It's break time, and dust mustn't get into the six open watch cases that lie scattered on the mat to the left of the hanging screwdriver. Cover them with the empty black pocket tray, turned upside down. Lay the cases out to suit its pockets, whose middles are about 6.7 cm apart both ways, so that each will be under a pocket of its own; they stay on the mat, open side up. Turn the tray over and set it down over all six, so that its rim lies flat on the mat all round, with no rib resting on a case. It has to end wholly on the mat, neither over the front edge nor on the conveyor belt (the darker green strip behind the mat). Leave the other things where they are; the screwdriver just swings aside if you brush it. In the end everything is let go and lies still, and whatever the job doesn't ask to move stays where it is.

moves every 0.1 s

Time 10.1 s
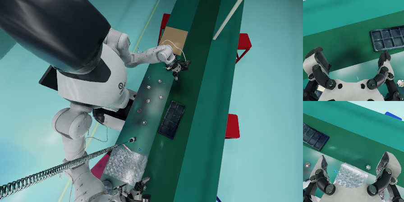C574 R500664174580560502504498400121e391665206 L567692360566560455444499417120e452683398

L480511499504497507460
L459522498507495514460
L446526493508495517460
L443528494509494519471e479494513
L441528493509494519483e483492519
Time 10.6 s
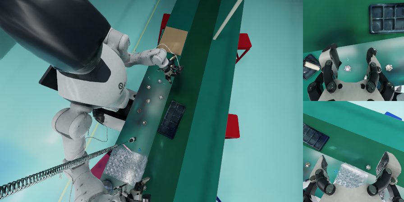C574 R500664174580560502504498400121e391665206 L545705359550582471455496411063e446681401

L441530495511495519494
L441530494510494520500
L441529494510495520500e539449582
L444529500512497518500e549447566
L450526501511498516500
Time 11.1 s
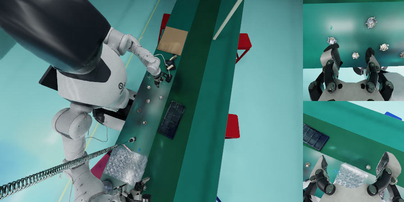C574 R500664174580560502504498400121e391665206 L518718357523597490467498406060e454666425

L473513499506499508500
L493504500e511492505
Le504496502
hold
hold
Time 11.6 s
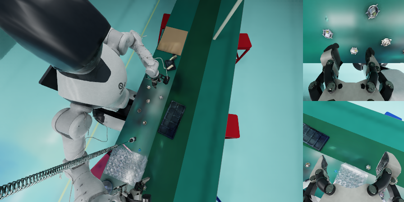C574 R500664174580560502504498400121e391665206 L511722357516599495468500405060e461661429

hold
L487515504500502502500
L475530509501504503500
L463541513502504505500e483491510
L459544513502504506500e485491509
L461542515503504506500
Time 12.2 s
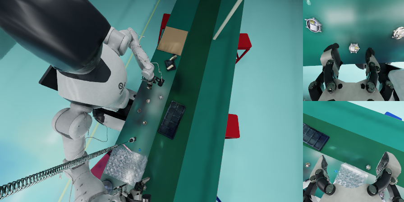C574 R500664174580560502504498400121e391665206 L499738361511599495462500408060e454658432

L465537513503503505500
L480521507501502503500
L491507502
hold
hold
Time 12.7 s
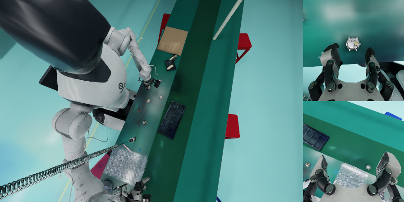C574 R500664174580560502504498400121e391665206 L492745364507600497459500409060e451658432

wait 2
L501509500
L501519500
L499518500
L498513500
L500506499
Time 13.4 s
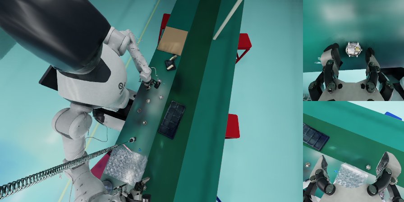C574 R500664174580560502504498400121e391665206 L492751364508600497459500409060e450660431

L500502500
hold
hold
hold
L500500500501500500464
L499500500501500500464
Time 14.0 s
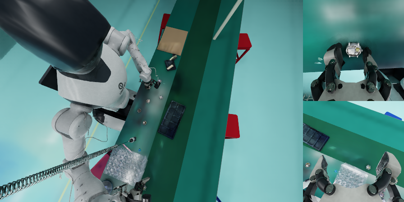C574 R500664174580560502504498400121e391665206 L492751364508600497459500409041e450661430

L499500499500500500477
L500500500500500500489
L500500500500500500489
L500500500500500500489
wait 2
L501495491
L503490481
L504492483
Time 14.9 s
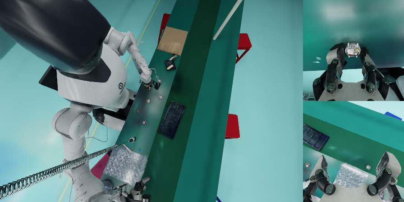C574 R500664174580560502504498400121e391665206 L492750360507600498459501409035e451663429

L503496493
hold
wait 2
L500504499
L500508500
L500507500
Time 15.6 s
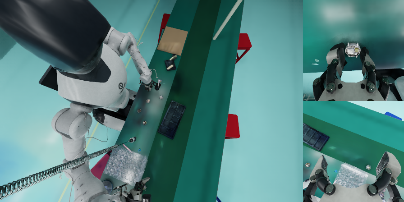C574 R500664174580560502504498400121e391665206 L493751359508600497459500409035e451664428

L500503500
hold
hold
hold
L500500500500500500525
L500500500500500500525
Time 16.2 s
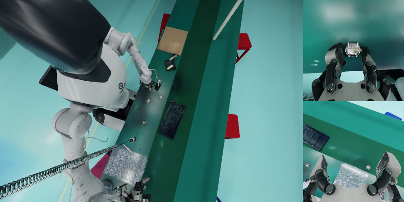C574 R500664174580560502504498400121e391665206 L493751359508600497459500409049e451664427

L500500500500500500518
hold
hold
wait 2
L497483493500502500500
L495466487500505500500
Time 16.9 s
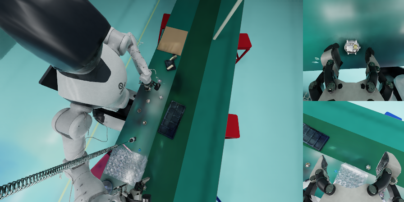C574 R500664174580560502504498400121e391665206 L491747358507600498458501409059e453665426

L488474464500514500500
L482492448501522501500
L476500438500524503500
L478501440501523502500e546522457
L477501440501524501500e573507453
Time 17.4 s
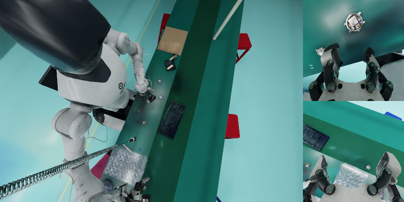C574 R500664174580560502504498400121e391665206 L480744332502600498428500431059e468673411

L481501442502525500500
L484502443502525499500
L484502443502525499500
L483501449502522500500e529495434
L485501454502519500500
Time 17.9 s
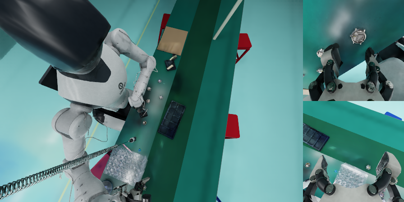C574 R500664174580560502504498400121e391665206 L469744304500600500406500467059e492673381

L494501474501511500500
L498501492
L501501501
hold
hold
L500509501
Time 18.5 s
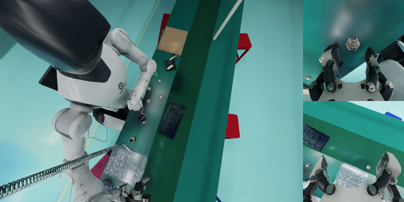C574 R500664174580560502504498400121e391665206 L469745299500600500404500473059e493673374

L500519502
L499518504
L498513503e509493494
L499506501e511492494
L505501501
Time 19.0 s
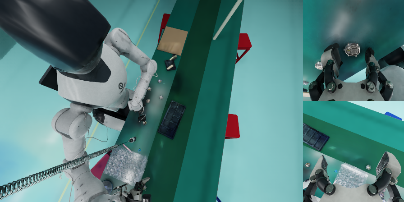C574 R500664174580560502504498400121e391665206 L468751300500600501404500473059e494672373

L501500500
hold
hold
L500500500500500500464
L500500500500500500464
L500500500500500500477
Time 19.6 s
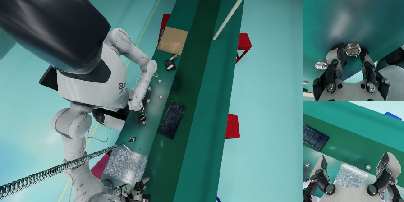C574 R500664174580560502504498400121e391665206 L468751300500600501404500473035e494672374

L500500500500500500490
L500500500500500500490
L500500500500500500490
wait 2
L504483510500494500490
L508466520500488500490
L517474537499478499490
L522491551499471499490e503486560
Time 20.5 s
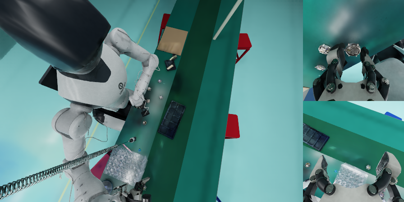C574 R500664174580560502504498400121e391665206 L473743311500600501414501450035e495669385

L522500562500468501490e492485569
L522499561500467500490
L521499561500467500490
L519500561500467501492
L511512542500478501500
